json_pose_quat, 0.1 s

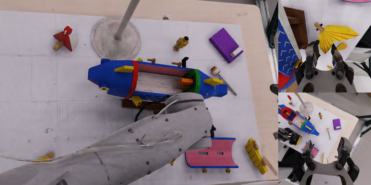R 347 -332 258, 61 35 -71, 49 -87 0, 89. L 255 -69 55, 6 -6 -100, -100 -6 -6, 36. Camera 147 199 852, 26 -28 -92, -8 -96 27
{"right": {"position": [0.347, -0.332, 0.258], "rotation": [0.099, -0.893, -0.235, -0.370], "gripper": 0.089}, "left": {"position": [0.255, -0.069, 0.055], "rotation": [0.000, 0.728, -0.685, 0.041], "gripper": 0.036}}

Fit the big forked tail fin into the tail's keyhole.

{"right": {"rotation": [0.099, -0.893, -0.236, -0.370], "gripper": 0.090}, "left": {"position": [0.267, -0.055, 0.083], "rotation": [0.006, 0.731, -0.675, 0.103], "gripper": 0.000}}
